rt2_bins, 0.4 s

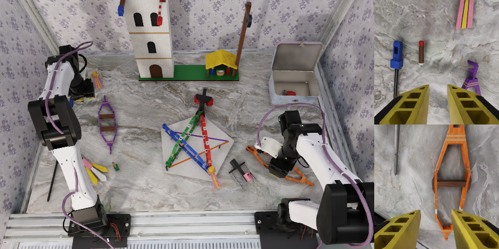R 176 -301 58, 0 0 -100, 82 -58 0, 40. L 476 411 65, 16 7 -99, 23 -97 -3, 21. Camera -152 2 953, 49 1 -87, -1 -100 -2

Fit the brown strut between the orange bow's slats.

0 128 128 128 128 128 128 146 129 144 125 130 126 123 194
